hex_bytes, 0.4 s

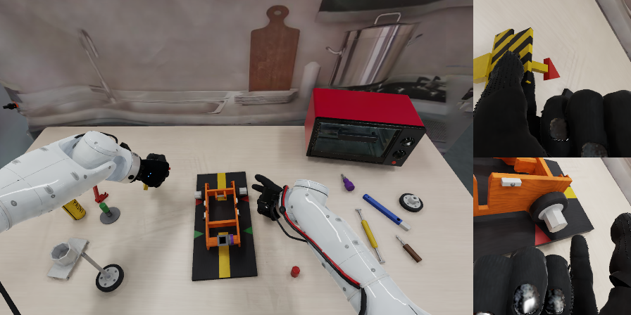R 48 626 476, -50 -11 86, 14 -99 -4, 31, tips -9 -133 194, -1 -178 190, -4 -127 90, 6 -125 86, 10 -127 69. L -278 602 493, -51 67 54, 86 44 27, 1, tips -9 154 183, -12 156 172, -11 134 94, -1 132 79, 10 126 67. Camera 699, -1 73 68, 100 2 0

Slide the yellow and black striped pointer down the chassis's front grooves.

8008008008008008009EF80080080080080080080080080080080080080080080086486466765359C5C3FFF800800800800800800800800800800800800800800800
